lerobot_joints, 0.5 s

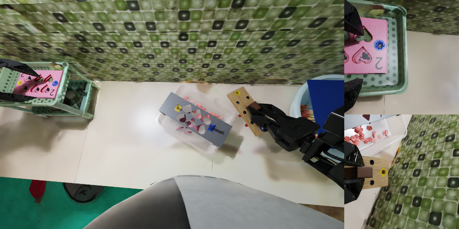R joints 56 -34 -19 -154 -28 36 10, 298 -202 162, 71 40 -58, 49 -87 0, 18. L joints 39 76 41 -74 11 -26 -85, 333 572 211, 13 -36 -92, -99 0 -14, 74. Camera 144 44 607, 26 8 -96, 6 -100 -6
{"right_j1.pos": 56.1, "right_j2.pos": -34.0, "right_j3.pos": -18.7, "right_j4.pos": -154.5, "right_j5.pos": -27.7, "right_j6.pos": 36.1, "right_j7.pos": 9.6, "right_grip.pos": 20, "left_j1.pos": 39.4, "left_j2.pos": 76.3, "left_j3.pos": 41.2, "left_j4.pos": -74.0, "left_j5.pos": 11.2, "left_j6.pos": -26.3, "left_j7.pos": -84.9, "left_grip.pos": 80}

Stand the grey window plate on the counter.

{"right_j1.pos": 56.1, "right_j2.pos": -34.0, "right_j3.pos": -18.7, "right_j4.pos": -154.5, "right_j5.pos": -27.7, "right_j6.pos": 36.1, "right_j7.pos": 9.6, "right_grip.pos": 0, "left_j1.pos": 38.4, "left_j2.pos": 75.6, "left_j3.pos": 46.3, "left_j4.pos": -76.3, "left_j5.pos": 11.4, "left_j6.pos": -24.1, "left_j7.pos": -89.8, "left_grip.pos": 79}
